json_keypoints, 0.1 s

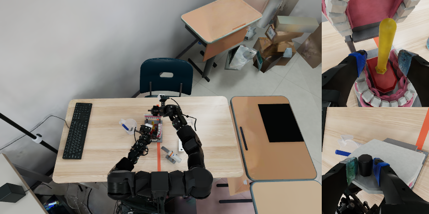R 461 32 208, 38 57 -73, 23 -82 -52, 19. L 407 40 111, 88 -33 -35, -36 -93 -3, 42. Camera -113 7 1295, 49 -2 -87, -2 -100 1
{"right": {"points": [415.5, -36.1, 295.9, 456.1, 48.0, 218.2, 465.0, 16.0, 197.9]}, "left": {"points": [301.3, 78.8, 152.9, 395.5, 10.7, 110.1, 417.8, 68.4, 111.9]}}

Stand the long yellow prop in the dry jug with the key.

{"right": {"points": [415.4, -36.2, 295.9, 458.1, 40.3, 213.3, 462.8, 23.6, 202.8]}, "left": {"points": [308.3, 75.2, 150.7, 402.0, 6.0, 108.2, 424.9, 64.8, 109.8]}}
